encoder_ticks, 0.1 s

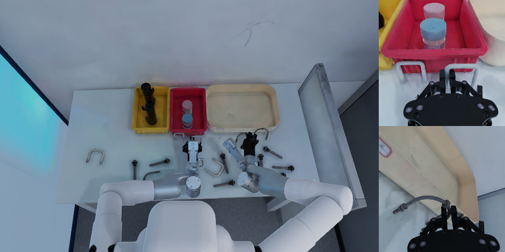R joints 83 54 -129 -109 60 17 -65, 522 -282 98, 95 -12 -30, 18 -57 80, 7. L joints -50 11 96 -85 -66 -11 78, 514 -20 59, 96 2 -28, 2 -100 0, 6. Camera 10 -15 1262, 43 1 -90, 1 -100 0
2993,2665,575,805,2728,2247,1309,7,1474,2173,3143,1081,1298,1918,2937,6

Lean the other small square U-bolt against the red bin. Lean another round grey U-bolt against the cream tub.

2953,2634,602,868,2719,2231,1327,0,1482,2157,3135,1145,1287,1903,2898,0
